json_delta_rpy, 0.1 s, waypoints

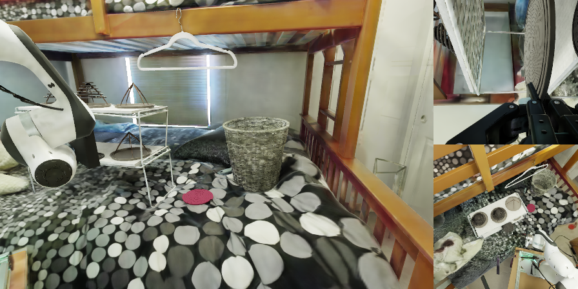R 426 -249 363, 100 -9 -5, -5 1 -100, 5. Camera -498 -238 587, 77 -56 -31, -60 -80 -2

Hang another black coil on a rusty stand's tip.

{"arm": {"position": {"x": -67.2, "y": -6.4, "z": 51.4}, "rotation": {"roll": -0.4, "pitch": 0.2, "yaw": 6.4}, "grip": 0.00}}
